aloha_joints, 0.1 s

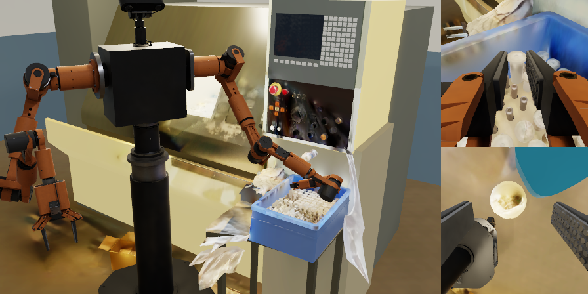R joints 117 -68 -83 -116 29 128 8, 366 -392 282, 25 4 -97, -1 -100 -4, 72. L joints 44 87 4 37 -77 103 -135, 138 635 160, -88 9 -46, 9 100 1, 18. Torso joints 58. Base. Camera 1553 -477 992, -83 43 -34, 46 89 0
[0.768, 1.517, 0.076, 0.650, -1.351, 1.795, -2.353, 0.25, 2.042, -1.179, -1.453, -2.016, 0.504, 2.242, 0.134, 0.99, 0.058, 0.000, 0.000, 0.000]

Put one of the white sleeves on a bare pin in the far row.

[0.768, 1.517, 0.075, 0.648, -1.352, 1.795, -2.357, 0.19, 2.042, -1.179, -1.453, -2.016, 0.504, 2.242, 0.134, 0.99, 0.058, 0.000, 0.000, 0.000]
